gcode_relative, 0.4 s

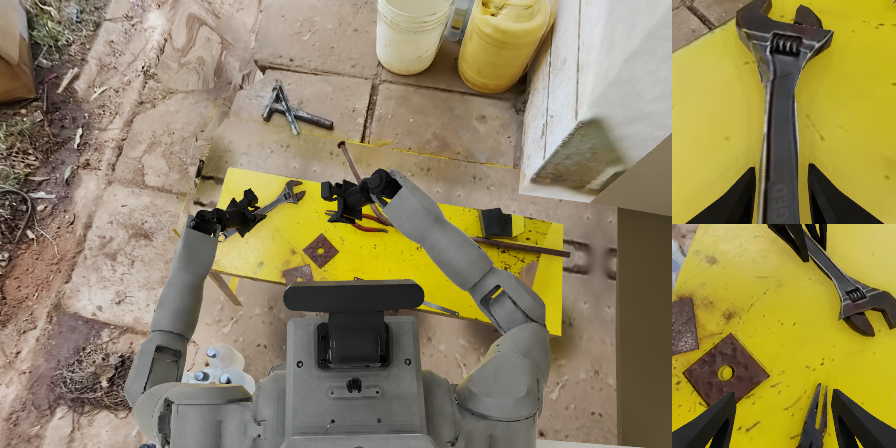R 551 37 133, 1 66 -75, 100 -1 1, 60. L 597 256 14, 44 -63 -65, -82 -58 1, 32. Camera -1 21 1383, 38 0 -93, -1 -100 -1

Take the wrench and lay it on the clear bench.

T1 G91 G1 X9.0 Y-22.8 Z-18.7 A-2.1 B0.1 C-5.4 S60.1
T2 G91 G1 X0.7 Y-0.5 Z-1.4 A-0.1 B-0.3 C-0.2 S49.6
